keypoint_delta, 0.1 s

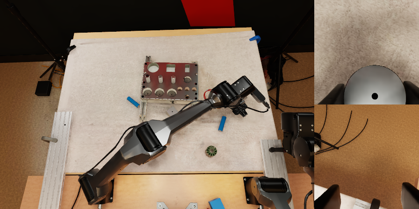R 426 670 146, 66 71 24, 33 1 -94, 55. L 267 809 328, 39 89 24, 53 0 -85, 50. Camera 870, -6 92 38, 100 6 0

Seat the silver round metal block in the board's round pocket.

R441512500453501535498500549 L444447522476498552515497475
